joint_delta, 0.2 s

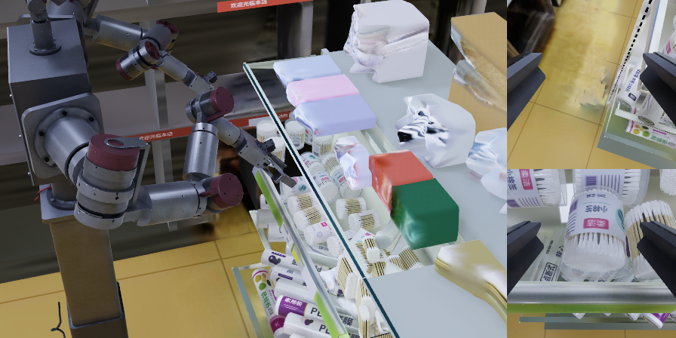R joints 159 -101 -131 -64 3 96 55, 518 -56 76, 69 0 -72, 1 -100 2, 69. L joints 27 75 -6 -119 -27 126 -120, 437 291 112, 66 23 -71, 31 -95 -1, 70. Camera -2 -1525 1283, 22 76 -61, 96 -28 0

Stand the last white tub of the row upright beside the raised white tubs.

R493490514553486451493499 L500500500500500500500501
